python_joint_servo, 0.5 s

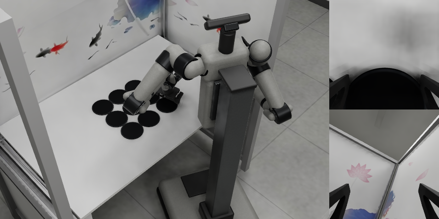R joints 54 28 11 -140 -3 -77 -3, 253 -161 362, 35 35 87, 8 -94 34, 90. L joints 8 57 -34 -139 21 68 -4, 326 125 13, 20 -23 -95, -76 -65 0, 90. Torso joints 640. Base. Camera -1164 638 1573, 66 -21 -72, -31 -95 0
right.servo_j([0.943, 0.497, 0.197, -2.440, -0.049, -1.352, -0.046])
right.gripper.move(0.090)
left.servo_j([0.139, 1.002, -0.601, -2.427, 0.364, 1.185, -0.064])
left.gripper.move(0.090)
torso.move(0.640)
base.move(0.000, 0.000, 0.000)

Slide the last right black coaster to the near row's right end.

right.gripper.move(0.089)
left.servo_j([0.071, 1.110, -0.684, -2.417, 0.397, 1.084, -0.069])
left.gripper.move(0.089)
